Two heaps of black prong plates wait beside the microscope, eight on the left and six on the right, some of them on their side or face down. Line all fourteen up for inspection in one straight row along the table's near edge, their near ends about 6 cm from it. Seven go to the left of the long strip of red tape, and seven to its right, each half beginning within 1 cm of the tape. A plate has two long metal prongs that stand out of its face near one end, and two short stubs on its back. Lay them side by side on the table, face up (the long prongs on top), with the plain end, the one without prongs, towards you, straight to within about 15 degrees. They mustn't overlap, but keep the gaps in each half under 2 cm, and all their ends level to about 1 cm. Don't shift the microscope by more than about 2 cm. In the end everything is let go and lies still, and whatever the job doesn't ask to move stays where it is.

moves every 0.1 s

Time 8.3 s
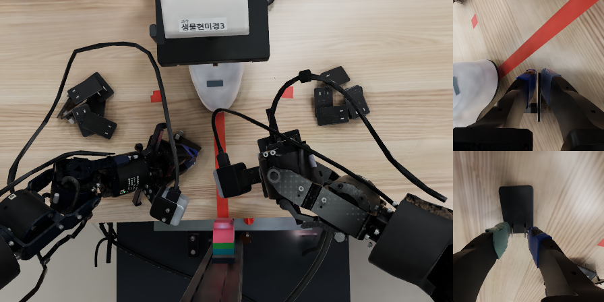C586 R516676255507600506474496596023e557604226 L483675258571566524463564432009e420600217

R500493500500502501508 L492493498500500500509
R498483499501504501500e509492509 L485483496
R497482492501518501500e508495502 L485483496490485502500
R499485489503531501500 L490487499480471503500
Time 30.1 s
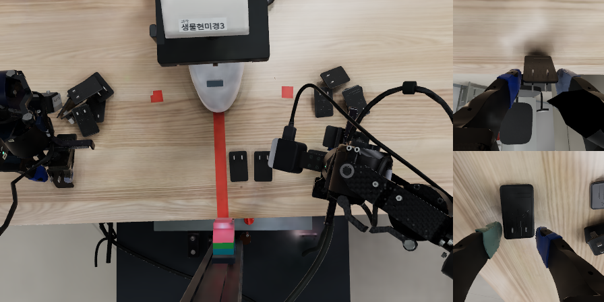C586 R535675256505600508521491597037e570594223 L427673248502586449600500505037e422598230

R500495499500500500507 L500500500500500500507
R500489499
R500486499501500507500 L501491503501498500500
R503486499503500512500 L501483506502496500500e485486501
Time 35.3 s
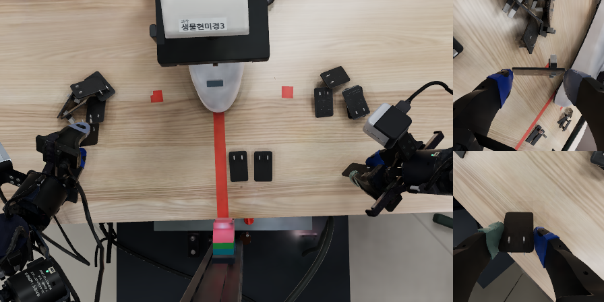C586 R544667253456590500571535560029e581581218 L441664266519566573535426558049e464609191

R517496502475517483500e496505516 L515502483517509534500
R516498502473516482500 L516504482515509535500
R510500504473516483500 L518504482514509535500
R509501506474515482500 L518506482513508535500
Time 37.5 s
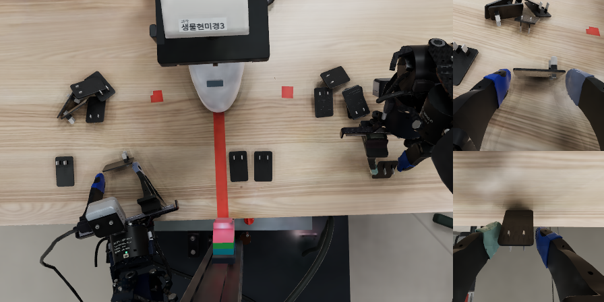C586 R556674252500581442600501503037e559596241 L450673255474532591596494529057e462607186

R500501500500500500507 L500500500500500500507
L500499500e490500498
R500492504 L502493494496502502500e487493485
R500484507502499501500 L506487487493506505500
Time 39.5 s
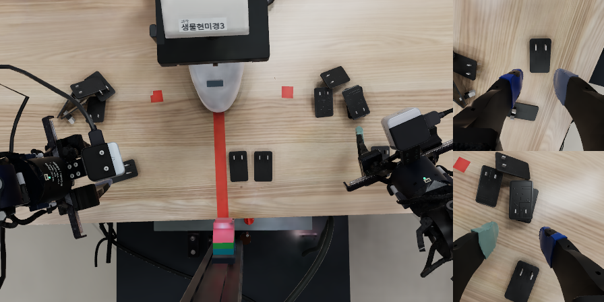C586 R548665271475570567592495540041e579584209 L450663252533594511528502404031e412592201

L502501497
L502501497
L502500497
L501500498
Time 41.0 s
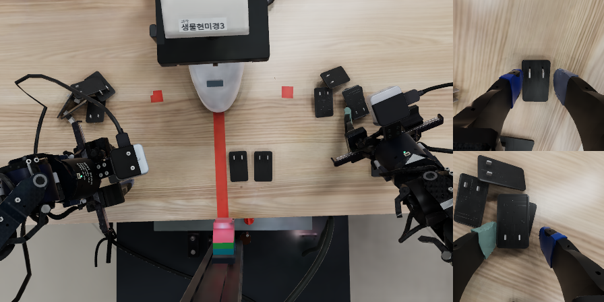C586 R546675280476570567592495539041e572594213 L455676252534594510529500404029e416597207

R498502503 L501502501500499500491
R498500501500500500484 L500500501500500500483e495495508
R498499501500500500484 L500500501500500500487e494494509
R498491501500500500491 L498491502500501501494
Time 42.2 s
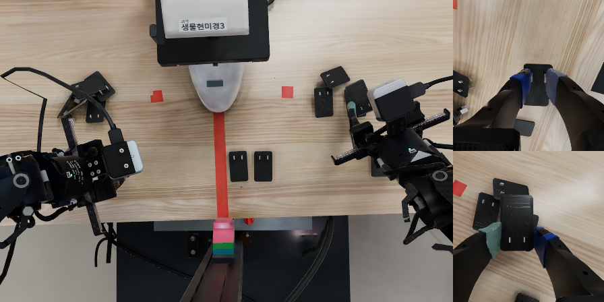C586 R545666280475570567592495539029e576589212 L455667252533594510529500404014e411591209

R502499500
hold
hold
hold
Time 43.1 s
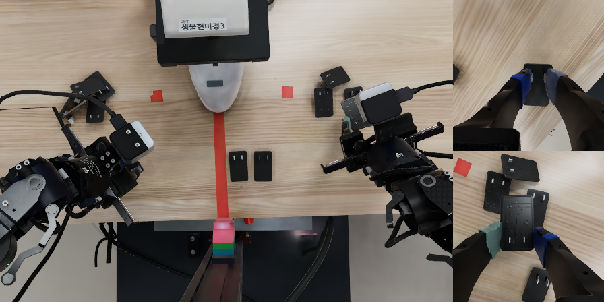C586 R542666271485583554594495534029e577588212 L462667254529594518565495424014e416596206

R474507461483504496500 L542499503495458494500
R475507466485503497500 L542500504495458493500
R477510473487503497500 L540505503495458492500
R481513478489503497500e485519496 L537508504496458491500
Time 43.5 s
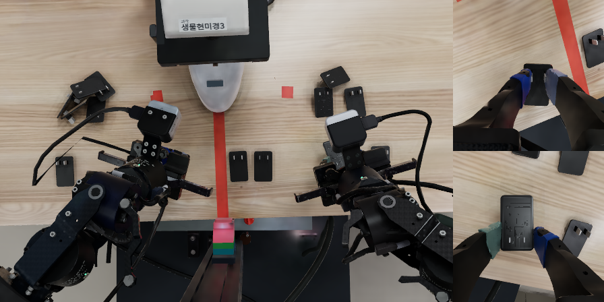C586 R536671257495594534595494530029e575591211 L479667258525592530595482476014e432607201

R486515489493502499500e484519495 L525516500496466492500
R491517494495502500500 L515521498497474494500e543508479
R498516498 L504521497497485498500e531504485
R498512500 L501518494497495499500
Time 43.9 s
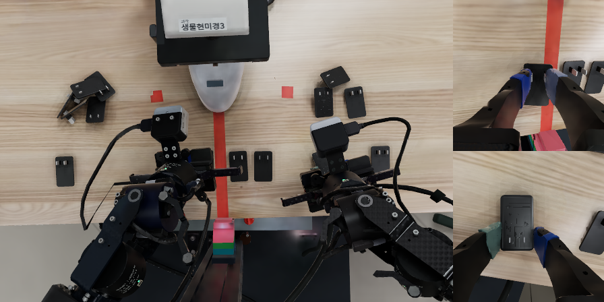C586 R534676254497596528596494528029e570596210 L486673259523591535596474506014e446610196

R498506502 L496511498
R498502502e495504496 L498505498
R497500503e496503496 L499502499
R498501500
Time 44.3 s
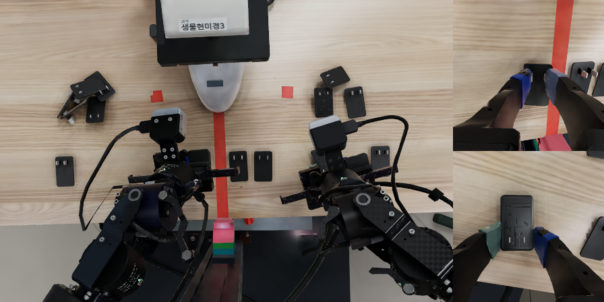C586 R533677255497596529596494528029e569597209 L485675259522591534597475506014e447610196

R498501499
hold
hold
hold
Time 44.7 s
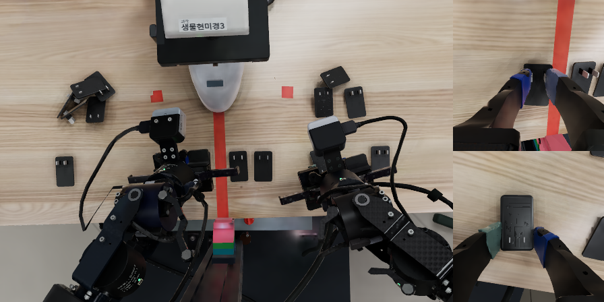C586 R533677255497596529596495529029e569597209 L484675259522591534597475507014e447610196

hold
hold
R500502500500500500514 L500501500500500500514
R500503500500500500512 L500502500500500500513
R500493499501500500507 L496490498502500501508
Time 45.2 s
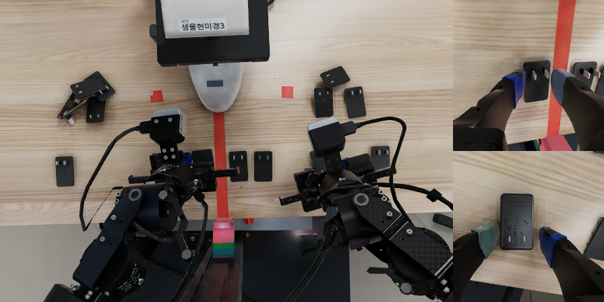C586 R533678254497596529596495529040e569597208 L484675259521591534597475507026e446610195

R500483498503500501500 L492478496504499502500
R502482492516499505500e508485470 L472478500513498505500
R506487487528499508500e504481454 L455484505521498507500e486483467
R507497470528499510500 L441493506522498510517e486481469
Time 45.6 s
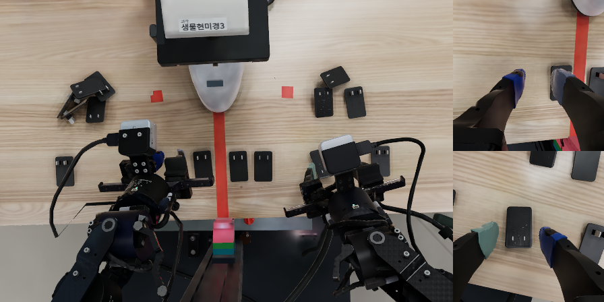C586 R532670255486581557596497528041e570593198 L471668260513583554598482505030e442606187

R508502467528499509500 L439498508521497509517
R510505470528500508500 L438502510521497510509
R507505474527500509500 L439506507520496510500
R506505483521501507500 L454507504517497508500
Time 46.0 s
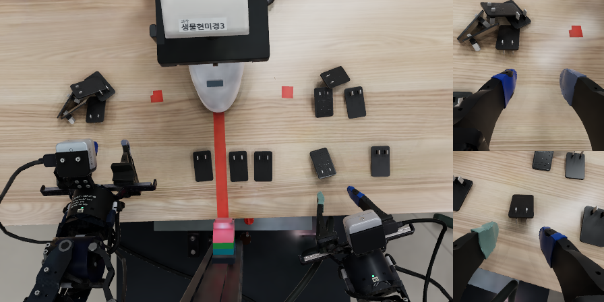C586 R535670245475549584596499529041e565593188 L448667265499562579600494505043e437601182

R504505491515501505500 L466506502514497508500
R501501500509501502500 L484504500507499504500
R501501502 L494502500
R500499503
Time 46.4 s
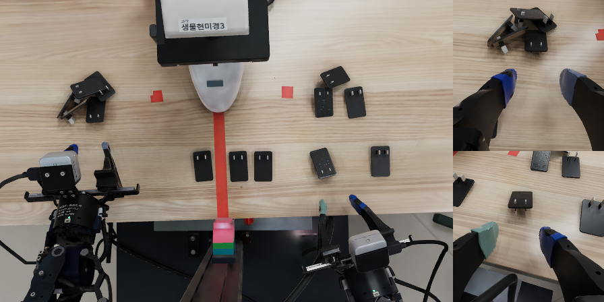C586 R536670243474539588596500528041e560597188 L441668264495555584600499507043e437602182

R500499503
R500498502
R500498502
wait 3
R497504513 L500507512
R494508526 L499514523
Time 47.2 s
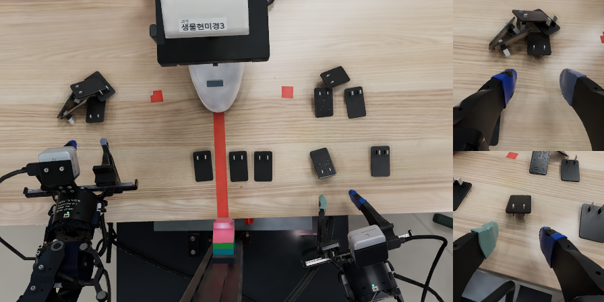C586 R536671247475539589596499528041e559598189 L440670268495554584600499507043e437603185

R493510530 L500515526
R493509526 L502516520
R494509517 L503513514
R495507513 L503509511
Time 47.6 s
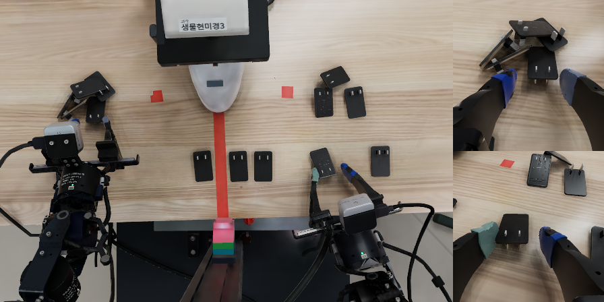C586 R533674256475538589596499527041e556602194 L440675276494554584600499507043e439608193

R497505506 L502504505499501500494
R498502502 L502502501500501500494
R499502499499500501484 L503501499500501500484
R499501498499500501484 L502501499499500501487
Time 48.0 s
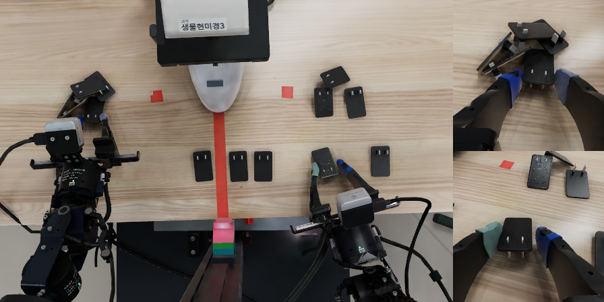C586 R533674257475537589596499527032e556603195 L439675277494554584600499507031e439608194

R500493498500500500491 L502496492499500501494
R500484498 L502493485499500500495
R501478497 L502486486500501500495
R502476496 L499479491500500500495
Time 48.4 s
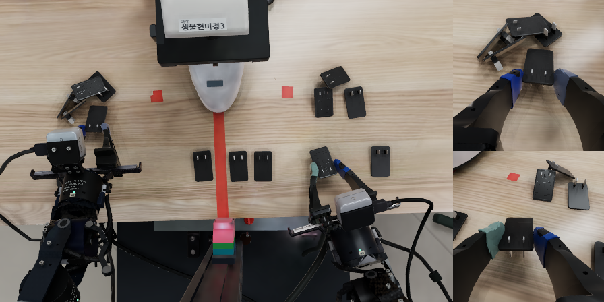C586 R531668257474537589596500528029e559600192 L441672272495555583600499506030e438606190

R502485497499500500506 L499484498501500500505
R502495497 L499493499
R502500498 L499499500
R502500499
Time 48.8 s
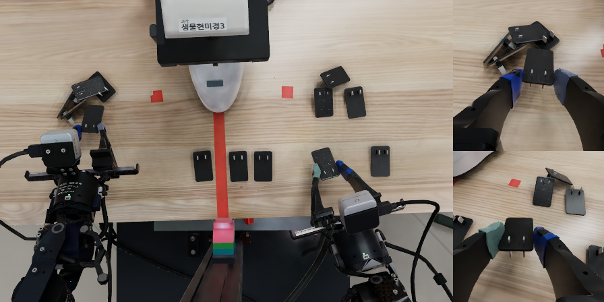C586 R531665257474537589596500528029e562597191 L441669272495555584600499506030e437605187

R502500499
R502500499
hold
hold
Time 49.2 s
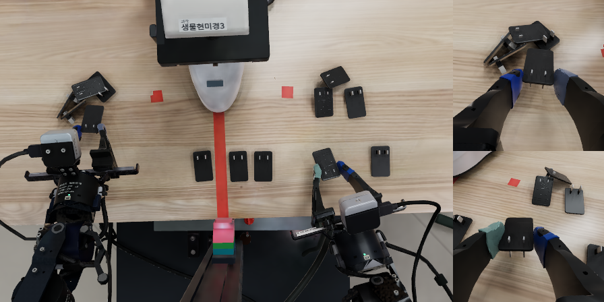C586 R532665256474538589596500528029e563596191 L441669272495555584600499506030e437604187

hold
R500502500488500499500 L499497496489499500500
R499503499475501499500 L498495492478499500500
R496497501468501499500 L498485491471499501500
R493497501463501498500 L498482487466499501500
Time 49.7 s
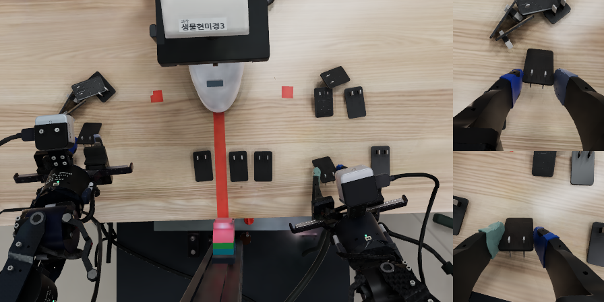C586 R532669254479572566597507524029e569592194 L439669265493583556600502509030e432603189

R492496503462502498500 L498480487466499500500
R492494508464502497500 L497482487466499501500
R492495511464503496500 L497488486465499501500
R491496513464503496500e481527548 L497493485464500501500
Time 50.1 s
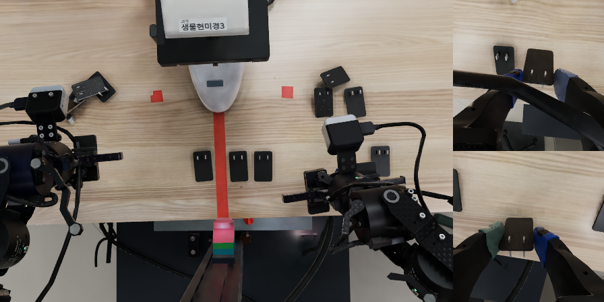C586 R531670251489599513599509514029e570595208 L439663257495600506600505509030e424602203

R489498514465504496500e471528554 L494501483463499502500
R489500513464505494500 L494505483463498503500
R491501512466504493500 L488511487465499506500
R492501513468504493500 L485516490466500506500
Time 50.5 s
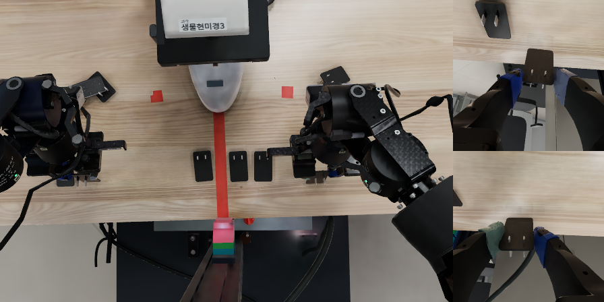C586 R529671251499592460600503504029e557603227 L439666249497589455600507506030e419597227

R495506510482502496500 L487516497481500506500
R495511508495500499500 L492514501495500504500
R497512506 L497511503
R499510507e493496512 L498509505e508499509
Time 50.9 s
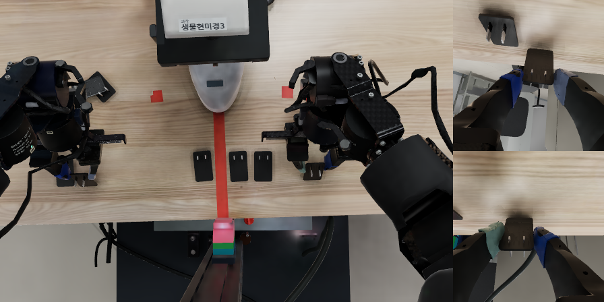C586 R528675253501586450600501503029e549603236 L437671249495583445599510506030e424596236

R498509511e492495515 L499509508e510499511
R498512514 L498510511
R497509512503499500500 L498508509
R497504506 L497504503
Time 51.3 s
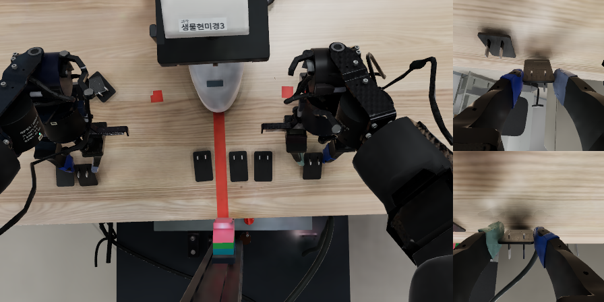C586 R528677256501586449600501502029e546602240 L438673252496583445599509506029e428597239

R497502504 L497503501
R497502503 L497503501
R497502503 L497503501
R498502503 L497502501
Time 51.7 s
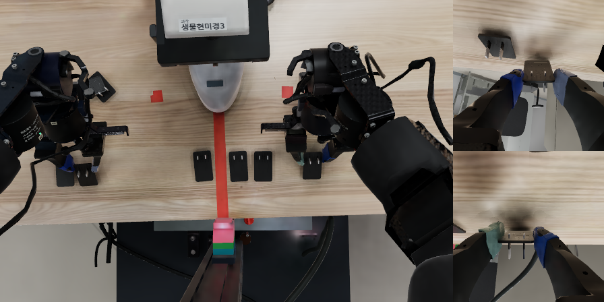C586 R528678256501586450600500503029e545602240 L438673252495583445599510506029e428597239

R498501502 L497502501
R498500502 L498502500
R498500502 L498501500
L498500500
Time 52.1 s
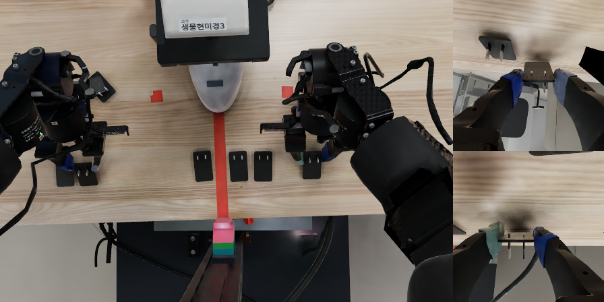C586 R528678256501587451600500503029e545602240 L437674252495584446599510506029e428597239

R498500501
hold
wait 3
R502499499
hold
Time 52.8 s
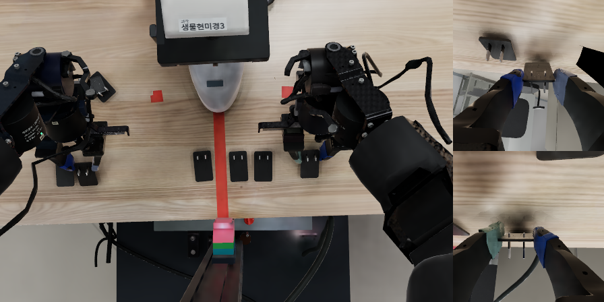C586 R527678257501587451600501503029e545602240 L437674252495584446599510505029e428597239

R501497497 L500500499500500500514
R499494495 L500501499500500500512
R500498496 L503499499499499499507
R503505497 L503498501
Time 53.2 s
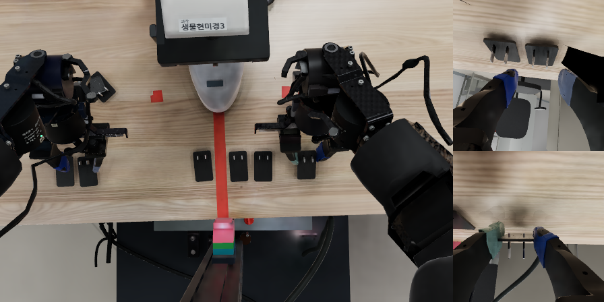C586 R526677256500587451600502503029e546602240 L436674252493584446599512504040e427596238

R503505498500500499514 L502490504503498498500
R502502498500500500512 L504483508506498497500
R500494502500500500507 L503487510521495495500
R500486505e511493505 L506494510535492492500
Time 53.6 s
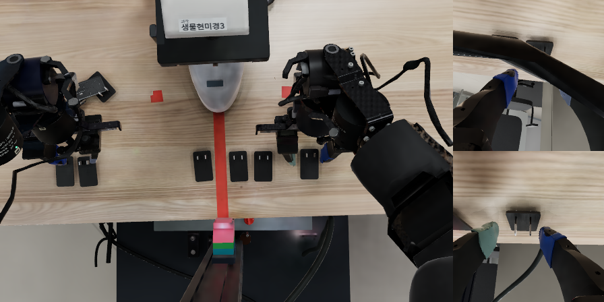C586 R525676255500587450600502503040e547602240 L436670256498594466599507514040e419594231

R506480514507499500500e523489502 L504496505539491493500
R517478523514497500500 L507496505539490495500
R525480528518497500500 L506497506538488498481e494503440
R529483531520497501500 L505498506538487500481e508511440
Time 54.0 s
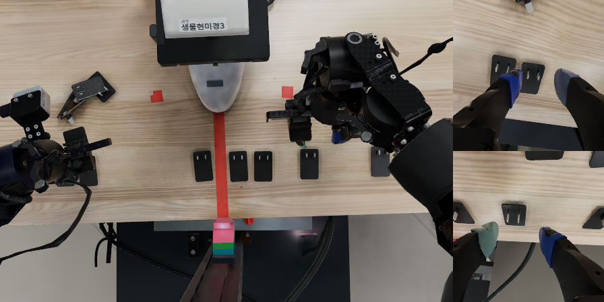C586 R530668265499595468600503508040e557598239 L436669261500597524595493529028e412592208

R531485533520497501489 L504500506537484504490
R533488531520497500489 L503501505535483507500
R530490529519497500494 L502501507531481512500
R529492526518497499500 L498503505526478518500e563533474
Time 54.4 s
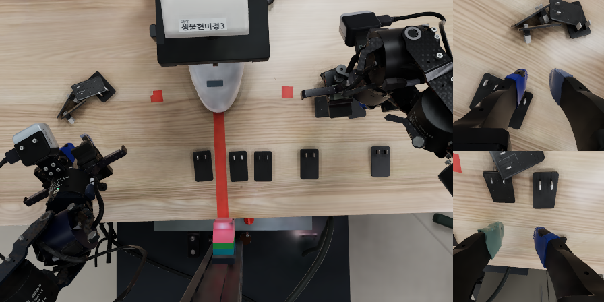C586 R541664279497600496599503514030e565594235 L436668266474571566588489547022e426601193

R522495518515497499500 L499504502516482518500e573529479
R516497510512498499500 L498506497506484515500
R508499503507499500500 L495505496501490508500
R504500499 L497503497499496502500
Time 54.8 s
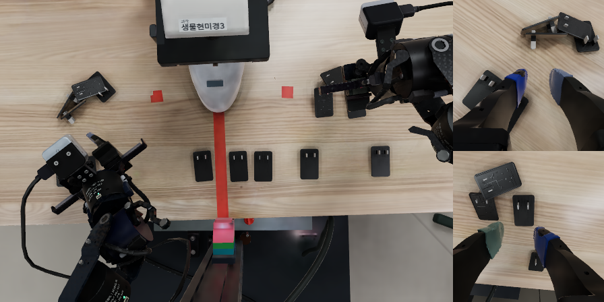C586 R545663283497599510599501516030e569592232 L436669266452558566580499560022e448608189

R502500499 L496499501
L498499501
R502499500
R502499500
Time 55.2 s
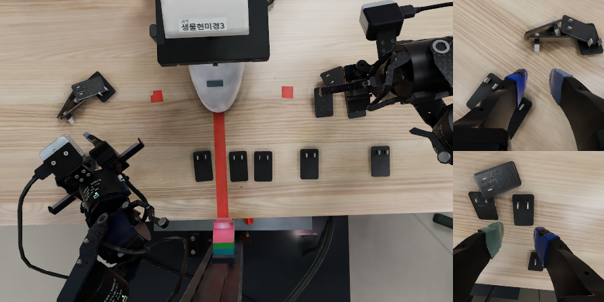C586 R545662283497599510599501516030e569592231 L435669266451558565580500560022e448608189

hold
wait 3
R501514502 L494507509
R501527503499499499500 L488513519
R500531501 L486515520
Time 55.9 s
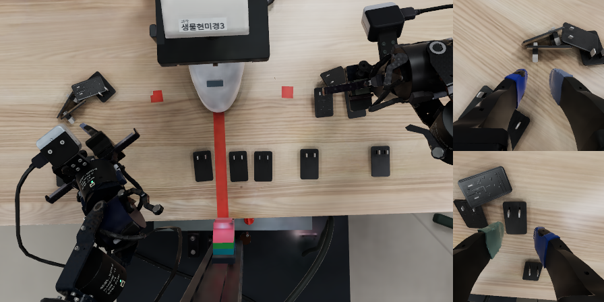C586 R547668284498599511599500516030e567594232 L433672271451557566580499560022e448610193

R495528501 L487515516
R497520502 L490512510e507504513
R498514501 L492508508e507503509
R498507502500500500491 L497506503500500499492
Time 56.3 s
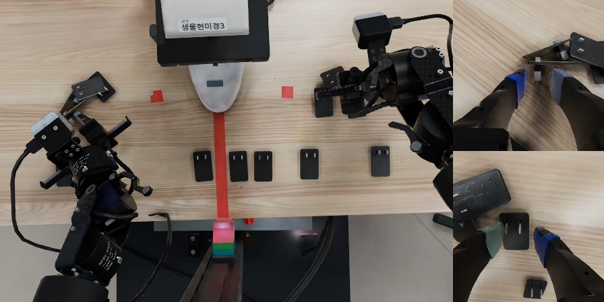C586 R547676284498599510599501516028e563597234 L429676275451557566580499560021e449611199

R498502502500500500491 L498502501500500499492
R499500501500500500484 L499501499500500500488
R499500501500500500488 L500500499500500500491
R499491501500500500494 L502492497
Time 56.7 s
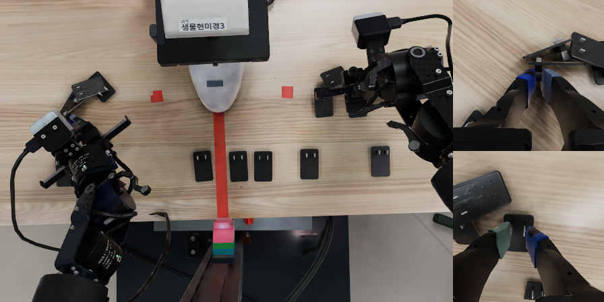C586 R546676284498599510599501516015e563596234 L429676275451558565579499561006e449611198

R499483501500500500495 L504484495
R500476501501500500495 L504478496
R502474500500500500495 L504475498e504495483
R502483501500500500505 L502483499e507497489
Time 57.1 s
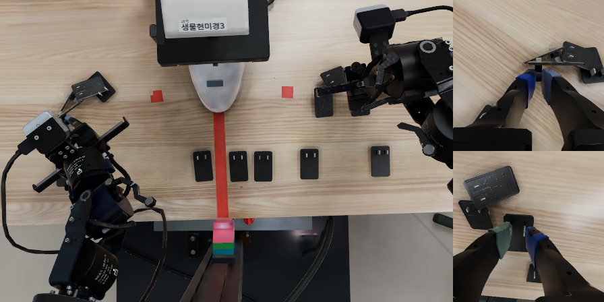C586 R545668284497599510598501517015e566594233 L430668274451557566580500560005e449610193

R501494501 L501494499
hold
hold
hold
hold
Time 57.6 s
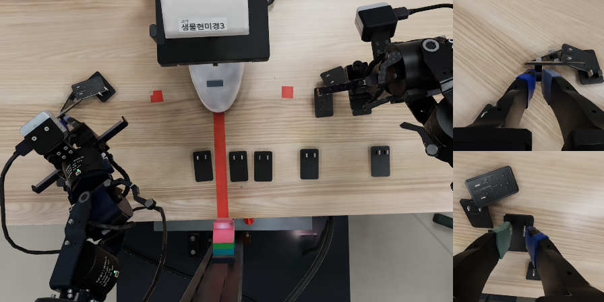C586 R546667284497600510599501517015e567594232 L430667274451558565580499560005e449610192

hold
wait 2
R494497495505501500500 L502499498491508500500
R488494490511501499500 L503498497483516501500
R480494479513500499500 L503492496479524505500
